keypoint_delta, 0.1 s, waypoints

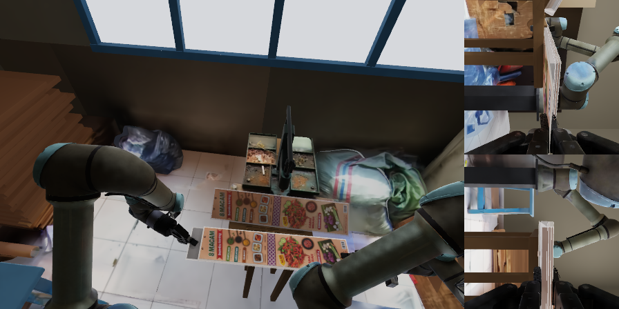R 436 920 341, -100 0 9, 0 -100 0, 12. L -137 926 394, 87 0 -50, 0 -100 0, 3. Camera 1579, 1 73 69, 100 -1 0

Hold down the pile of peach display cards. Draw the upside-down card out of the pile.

R500500500499488500499511500 L473500503500504498500495498
